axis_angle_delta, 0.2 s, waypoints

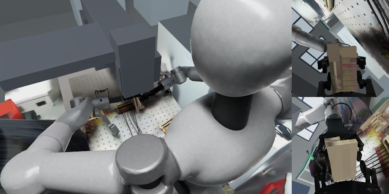R 396 31 103, -15 99 -3, 65 8 -76, 70. L 414 47 121, -2 -97 -25, 64 19 -75, 53. Camera -132 297 816, 56 -32 -76, -49 -87 0

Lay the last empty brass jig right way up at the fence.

right rotation: -0.89 -0.38 -0.27 0.1; gripper: 7.0
left position: 0.1 0.1 0.1; rotation: 0.08 0.03 1.00 1.0; gripper: 1.2
